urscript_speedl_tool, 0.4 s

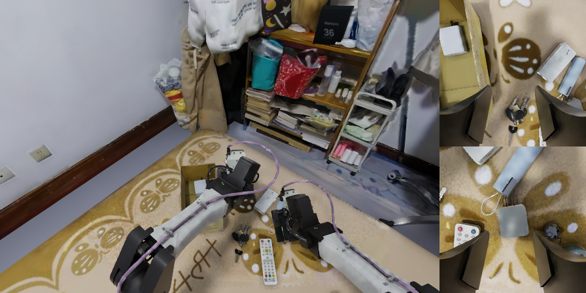R 231 793 358, -6 80 60, 98 -5 17, 61. L 51 684 455, 7 66 75, 100 -8 -2, 61. Camera 866, -1 72 70, 100 1 0

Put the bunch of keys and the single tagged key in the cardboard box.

speedl(in_tool([0.007, 0.017, 0.003, 0.05, -0.02, -0.03]), a=5) # right
rq_move(74) # right
speedl(in_tool([-0.087, 0.086, -0.067, -0.03, -0.04, 0.10]), a=5) # left
rq_move(77) # left
